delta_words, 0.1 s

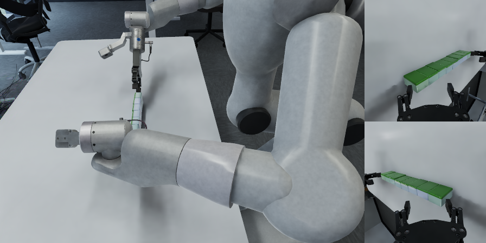R -173 505 773, -1 73 -69, -3 69 73, 71. L -158 505 496, -7 73 68, -4 -68 73, 71. Camera 587, 0 66 75, 100 0 0

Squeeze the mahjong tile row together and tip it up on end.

R right 6 up 37 away 17 tipaway 1 cw 1 tipleft 5 L right 7 up 37 near 17 tipnear 1 ccw 1 tipleft 5
